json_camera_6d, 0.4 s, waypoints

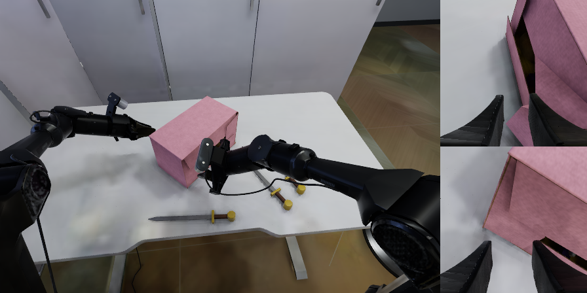R -45 63 622, -62 21 76, 19 -89 41, 32. L -221 -51 700, 73 5 69, 62 37 -69, 21. Camera 607, 0 -65 -76
{"right": {"position": [-0.045, 0.063, 0.622], "rotation": [-0.763, -0.392, -0.515, 0.186, -0.895, 0.406], "gripper": 0.032}, "left": {"position": [-0.221, -0.051, 0.700], "rotation": [0.292, -0.926, -0.240, 0.624, 0.375, -0.686], "gripper": 0.021}}

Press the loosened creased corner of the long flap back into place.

{"right": {"position": [-0.045, 0.059, 0.623], "rotation": [-0.766, -0.379, -0.519, 0.183, -0.903, 0.388], "gripper": 0.033}, "left": {"position": [-0.223, -0.053, 0.699], "rotation": [0.273, -0.930, -0.246, 0.619, 0.365, -0.695], "gripper": 0.020}}
